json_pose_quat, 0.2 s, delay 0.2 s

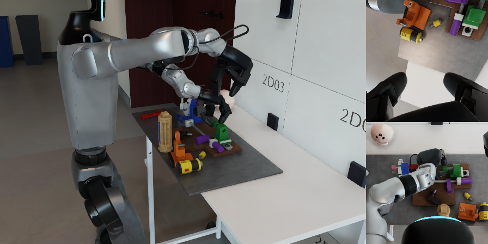R 331 -163 222, -23 -7 -97, 94 26 -24, 47, tips -17 55 129, -18 112 126, -50 44 59. L 380 -19 63, -5 -48 -88, 99 -13 1, 19, tips 8 70 122, 10 97 128, 46 41 54. Camera -90 -920 514, 34 85 -40, 93 -37 1
{"right": {"position": [0.331, -0.163, 0.222], "rotation": [0.069, -0.600, -0.791, 0.097], "gripper": 0.047, "thumb": [-0.017, 0.055, 0.129], "index": [-0.018, 0.112, 0.126], "middle": [-0.050, 0.044, 0.059]}, "left": {"position": [0.380, -0.019, 0.063], "rotation": [0.169, 0.729, 0.637, -0.184], "gripper": 0.019, "thumb": [0.008, 0.070, 0.122], "index": [0.010, 0.097, 0.128], "middle": [0.046, 0.041, 0.054]}}

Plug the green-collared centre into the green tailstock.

{"right": {"gripper": 0.054, "thumb": [-0.017, 0.056, 0.129], "index": [-0.018, 0.111, 0.126], "middle": [-0.050, 0.044, 0.058]}, "left": {"position": [0.380, -0.024, 0.065], "rotation": [0.156, 0.726, 0.639, -0.201], "gripper": 0.000}}
